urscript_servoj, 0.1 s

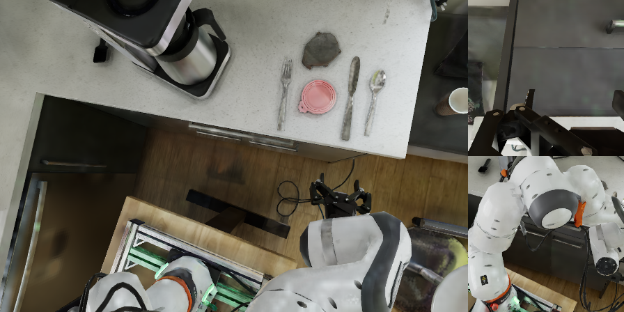R joints -48 21 4 -137 103 145 -150, 432 -310 -42, 70 10 -71, -14 99 0, 87. Camera 384 -153 753, 1 18 -98, 33 -93 -16
servoj([-0.8439, 0.3740, 0.0718, -2.3892, 1.7988, 2.5386, -2.6182])
rq_move(0)

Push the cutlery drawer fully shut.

halt
